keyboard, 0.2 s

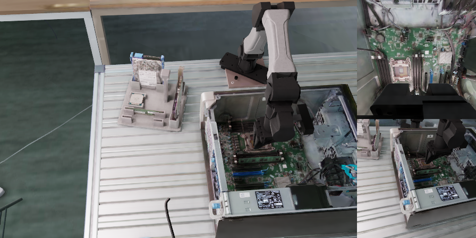R 235 1021 657, 7 100 -3, 6 -3 -100, 9. Camera 1119, 0 80 59, 100 0 0

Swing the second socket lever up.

> a7 f7 w5 j1 x1
